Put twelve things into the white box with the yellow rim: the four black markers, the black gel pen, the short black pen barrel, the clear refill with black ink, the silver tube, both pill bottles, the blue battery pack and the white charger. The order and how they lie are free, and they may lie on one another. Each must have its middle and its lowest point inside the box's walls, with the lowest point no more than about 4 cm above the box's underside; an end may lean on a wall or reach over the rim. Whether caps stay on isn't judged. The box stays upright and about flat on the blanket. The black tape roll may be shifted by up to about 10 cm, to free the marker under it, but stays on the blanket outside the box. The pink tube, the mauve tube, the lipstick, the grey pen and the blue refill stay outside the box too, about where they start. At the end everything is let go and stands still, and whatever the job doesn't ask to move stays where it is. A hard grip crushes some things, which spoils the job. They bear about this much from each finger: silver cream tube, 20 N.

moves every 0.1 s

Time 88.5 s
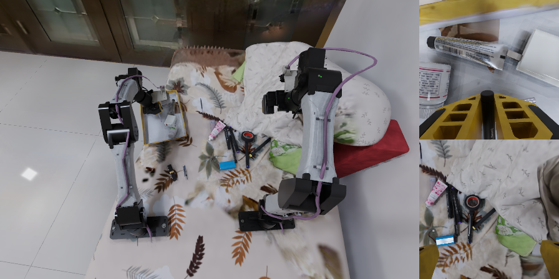C557 R558641370497588547600500505094 L440710423544587522521514403010

L506521499
L506516497
L506513496498501498500
L506512494497501498500
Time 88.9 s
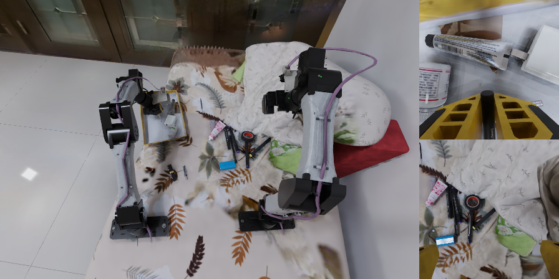C557 R558641370497588547600500505094 L440711424544587523521515403010

L506512494497501498500
L506513494497501498500
L506513494497501498500
L506512494497501498500
L506512494497501498500
L506512494497501498500
L506512494497501498500
L506512494497501498500
L506511494497501498500
L505509494497501499500
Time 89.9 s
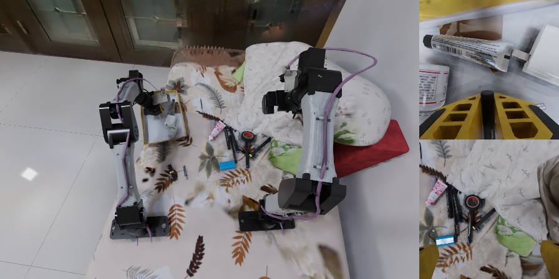C557 R558641370497588547600500505094 L440713424545586524521516403010

L505508494496501499500
L504506494496501499500
L504506494496501499500
L504506495497501499500
L504506495497501499500
L504506495497501499500
L504506494496501499500
L504506494496501499500
L504506495497501499500
L504505495497501500500
L504505495497501500500
L504505495497501500500
L504505495497500499514
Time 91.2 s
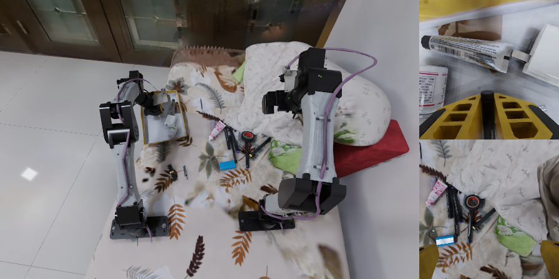C557 R558641370497588547600500505094 L441713424545586523520515403012

L503505495497500499513
L502503496497500500508
L500498498
L499495500
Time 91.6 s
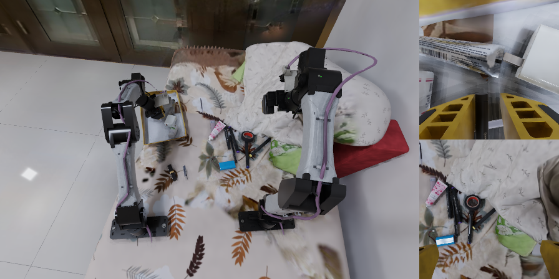C557 R558641370497588547600500505094 L442716423546587520520512403022

L498494501
L495482500
L492470499
L496454492
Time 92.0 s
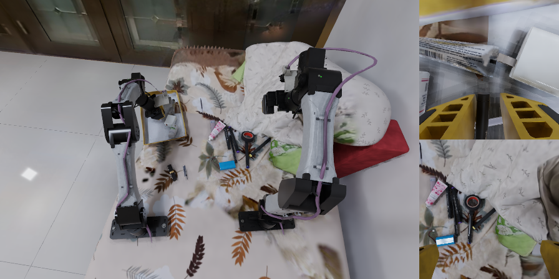C557 R558641370497588547600500505094 L442715421546587518520509402022

L499439487502500501500
L519442472501500501500
L536445461
L552456453502500502508
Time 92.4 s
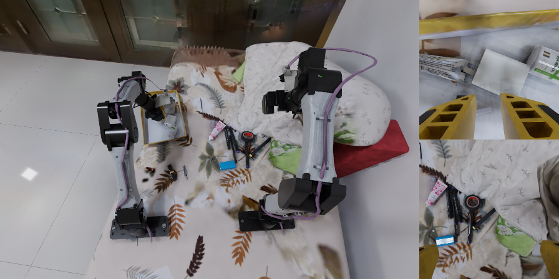C557 R558641370497588547600500505094 L449706409547587511519503402024

L559466458504500502508
L556474465506498503512
L551478467506495503508
L548478469507494503512
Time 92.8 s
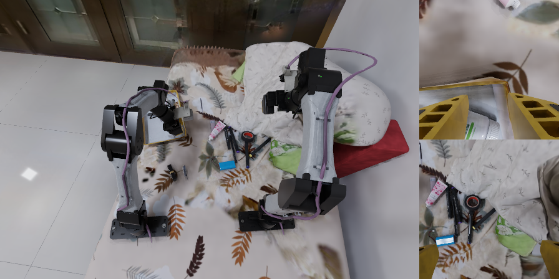C557 R558641370497588547600500505094 L470704390547588504514497401039

L550476471507494503509
L551476471508494502512
L552477471507493502508
L552479469506493501506
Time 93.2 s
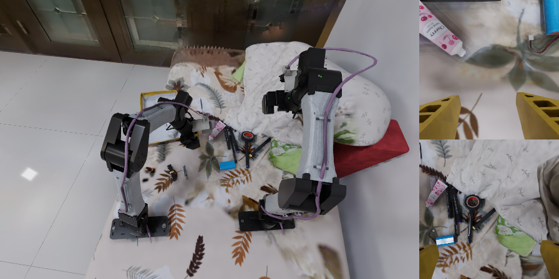C557 R558641370497588547600500505094 L487703375545589502512496401052

L552480470506492501500
L550481473506492500500
L547482475506492500500
L541486482507491499500
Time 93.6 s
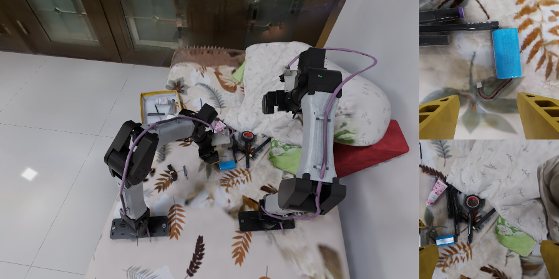C557 R558641370497588547600500505094 L505704359543590499511493401054

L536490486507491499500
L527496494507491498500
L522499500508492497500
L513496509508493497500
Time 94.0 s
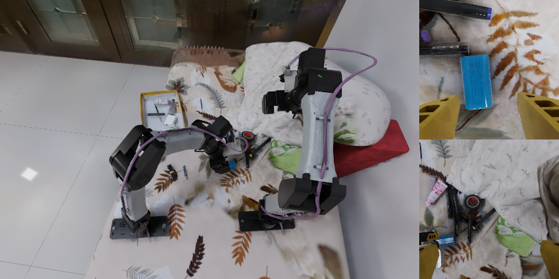C557 R558641370497588547600500505094 L515707349542591498513492401054

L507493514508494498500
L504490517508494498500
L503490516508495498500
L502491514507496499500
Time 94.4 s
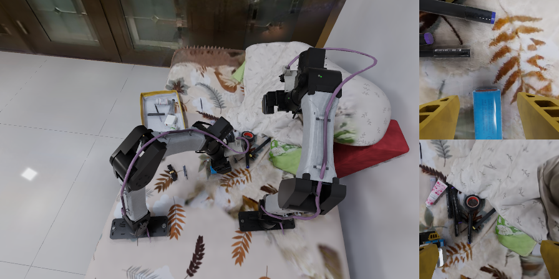C557 R558641370497588547600500505094 L516707350543590501516494402054

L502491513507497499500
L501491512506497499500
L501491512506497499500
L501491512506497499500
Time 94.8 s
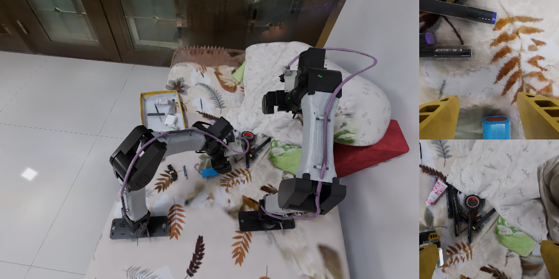C557 R558641370497588547600500505094 L516707350543590501516494402054

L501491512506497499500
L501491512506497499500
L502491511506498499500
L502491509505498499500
